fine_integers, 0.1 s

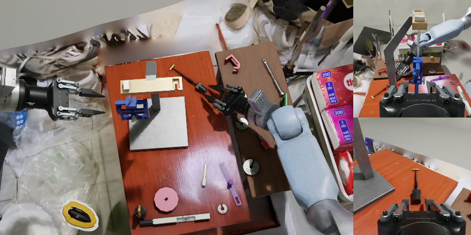R 589 -150 21, 60 58 -55, 70 -72 1, 32. L 485 134 308, -5 -87 -50, -100 6 0, 38. Camera 108 6 1352, 30 -4 -95, -13 -99 0
58890,-15041,2123,-23118,-9464,-12413,3152,48546,13369,30783,15286,-16148,8835,3763

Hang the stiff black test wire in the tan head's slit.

59380,-14542,1599,-23099,-9470,-12421,3242,48542,13366,30784,15296,-16151,8838,3782
